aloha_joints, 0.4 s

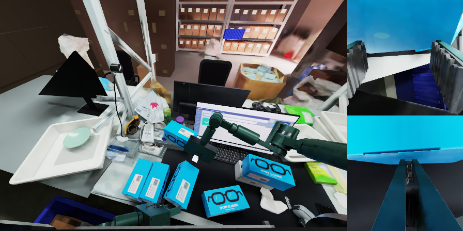R joints -49 74 41 -80 62 90 -96, 352 -102 129, -24 30 -92, 45 88 17, 0. L joints 101 88 -30 -103 10 39 -63, 146 2 110, 24 -79 -57, -31 -62 72, 51. Torso joints 14. Base. Camera 56 1 810, 72 0 -70, -1 -100 0
[1.758, 1.542, -0.521, -1.790, 0.169, 0.689, -1.105, 0.64, -0.848, 1.283, 0.718, -1.404, 1.078, 1.572, -1.668, 0.00, 0.014, 0.000, 0.000, 0.000]

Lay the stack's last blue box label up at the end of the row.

[1.926, 1.560, -0.642, -1.667, 0.237, 0.295, -1.173, 0.62, -0.819, 1.355, 0.712, -1.302, 1.081, 1.556, -1.798, 0.00, 0.014, 0.000, 0.000, 0.000]
